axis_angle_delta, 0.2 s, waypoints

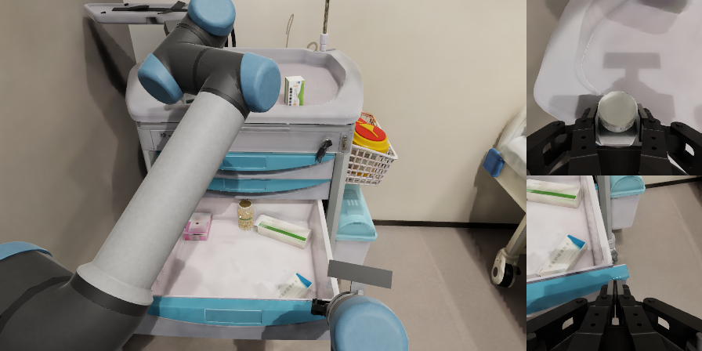R 265 -153 718, 62 -13 -77, -21 -98 -1, 1. L 662 193 996, 63 37 -68, 50 -86 0, 34. Camera -104 -12 1270, 83 3 -56, 3 -100 0

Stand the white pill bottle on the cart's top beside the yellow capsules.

right position: -0.2 1.5 -0.8; rotation: -0.22 -0.62 0.75 0.3; gripper: 0.0
left position: 0.9 0.1 -0.1; rotation: -0.33 -0.48 -0.81 0.1; gripper: 0.0
